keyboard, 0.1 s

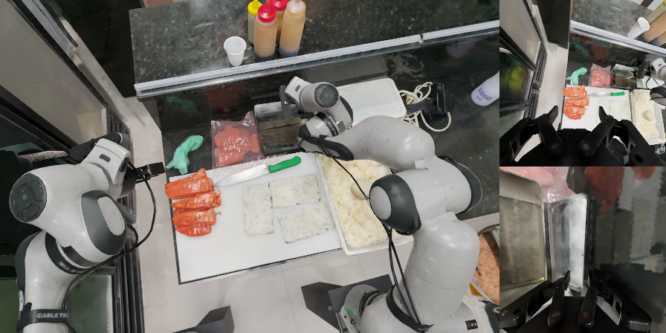R 187 1043 631, -9 87 48, -18 -49 86, 43. L -269 742 230, 15 91 39, 94 -25 23, 89. Camera 1144, 0 95 32, 100 0 0

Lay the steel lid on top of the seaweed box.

R> f3 s1 x1 L> x1
